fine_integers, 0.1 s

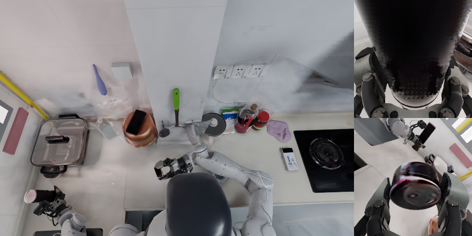R 301 134 266, -34 94 0, 72 26 64, 68. L 241 754 137, 68 73 -7, 73 -66 16, 79. Camera 76 33 1307, 46 -1 -89, -4 -100 -1
30117,13379,26575,-4585,-17251,-14612,6768,24100,75418,13720,-17770,-9577,-17816,7910

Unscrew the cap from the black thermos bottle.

30118,13378,26572,-4587,-17257,-14610,2704,24293,78874,12456,-17027,-9083,-17289,3954
